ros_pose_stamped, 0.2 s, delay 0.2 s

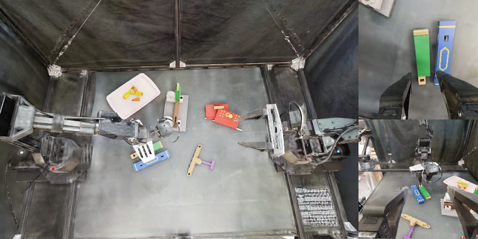R 9 -173 280, 2 100 -7, 100 -2 2, 62. L 16 142 77, 2 -5 -100, -92 -39 0, 39. Camera -171 24 869, 35 -2 -94, -4 -100 1
right_pose: {position: {x: 0.0085, y: -0.1730, z: 0.2798}, orientation: {x: -0.516, y: -0.517, z: -0.492, w: 0.474}}
right_gripper: {position: 0.0620}
left_pose: {position: {x: 0.0161, y: 0.1417, z: 0.0766}, orientation: {x: 0.833, y: -0.553, z: 0.020, w: 0.014}}
left_gripper: {position: 0.0386}

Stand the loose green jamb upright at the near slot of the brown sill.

right_pose: {position: {x: 0.0085, y: -0.1730, z: 0.2799}, orientation: {x: -0.516, y: -0.517, z: -0.492, w: 0.474}}
left_pose: {position: {x: 0.0171, y: 0.1408, z: 0.0779}, orientation: {x: 0.840, y: -0.542, z: 0.007, w: -0.005}}
left_gripper: {position: 0.0374}
